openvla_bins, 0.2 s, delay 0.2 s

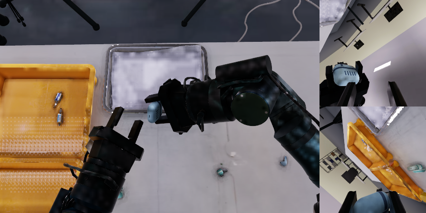R -8 6 666, -79 12 60, 37 87 32, 47. L -70 29 616, 34 -86 39, -69 -51 -52, 47. Camera 860, 0 -39 -92

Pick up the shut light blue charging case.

128 128 128 128 128 128 14 131 130 128 117 142 124 253
